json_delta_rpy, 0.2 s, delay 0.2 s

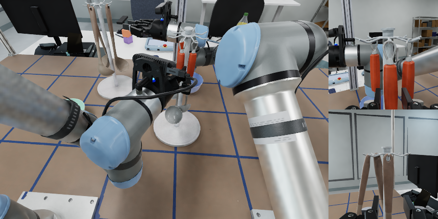R 685 224 348, 24 97 2, 97 -24 0, 36. L 384 15 338, 92 -38 -9, -38 -92 0, 31. Camera -35 30 598, 70 4 -71, 7 -100 2

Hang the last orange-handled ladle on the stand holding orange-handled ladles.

{"left": {"position": {"x": -15.4, "y": 6.5, "z": 1.8}, "grip": 0.34}}
